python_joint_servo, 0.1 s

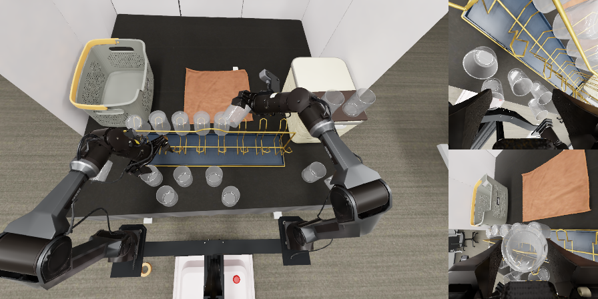R joints 16 95 -82 35 48 8, 407 -109 288, 45 57 -68, 1 -77 -64, 66. L joints -9 80 -56 -21 60 -38, 258 185 188, 12 -33 -94, 56 -76 34, 97. Camera 0 0 850, 40 -6 -92, -5 -100 4
right.servo_j([0.278, 1.651, -1.439, 0.612, 0.845, 0.134])
right.gripper.move(0.066)
left.servo_j([-0.163, 1.401, -0.972, -0.364, 1.055, -0.657])
left.gripper.move(0.097)

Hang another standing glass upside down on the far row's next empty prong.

right.servo_j([0.262, 1.728, -1.527, 0.567, 0.904, -0.059])
right.gripper.move(0.055)
left.servo_j([-0.234, 1.379, -0.895, -0.118, 0.991, -0.773])
left.gripper.move(0.098)
